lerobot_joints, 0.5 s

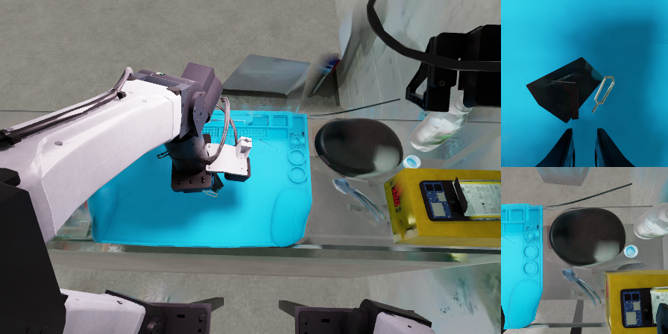R joints -13 77 98 -84 -7 -11, 275 -225 303, 46 1 -89, -1 -100 -2, 98. L joints -15 95 59 -56 0 69, 260 111 47, -2 2 -100, -99 -10 2, 17. Camera 64 5 550, 41 1 -91, 3 -100 0
{"right_j1.pos": -13.5, "right_j2.pos": 77.1, "right_j3.pos": 97.9, "right_j4.pos": -84.0, "right_j5.pos": -7.0, "right_j6.pos": -10.9, "right_grip.pos": 100, "left_j1.pos": -14.9, "left_j2.pos": 94.6, "left_j3.pos": 59.4, "left_j4.pos": -56.5, "left_j5.pos": -0.4, "left_j6.pos": 69.1, "left_grip.pos": 17}

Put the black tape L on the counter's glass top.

{"right_j1.pos": -13.5, "right_j2.pos": 77.1, "right_j3.pos": 97.9, "right_j4.pos": -84.0, "right_j5.pos": -7.0, "right_j6.pos": -10.9, "right_grip.pos": 100, "left_j1.pos": -15.6, "left_j2.pos": 94.6, "left_j3.pos": 60.5, "left_j4.pos": -56.1, "left_j5.pos": -0.3, "left_j6.pos": 68.8, "left_grip.pos": 16}
